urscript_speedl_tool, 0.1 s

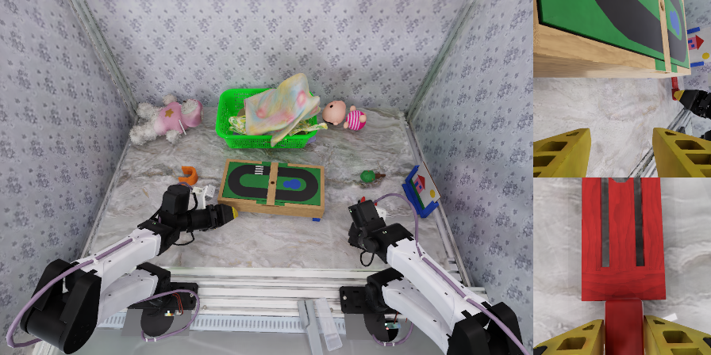R 287 838 341, 16 89 42, 93 1 -37, 22. L -111 778 385, 81 47 34, 55 -82 -16, 40. Camera 869, -1 83 56, 100 1 0

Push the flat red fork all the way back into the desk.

speedl(in_tool([0.093, -0.050, -0.176, -0.02, 0.00, 0.02]), a=5) # right
rq_move(255) # right
speedl(in_tool([0.000, 0.000, 0.000, 0.00, 0.00, 0.00]), a=5) # left
rq_move(146) # left
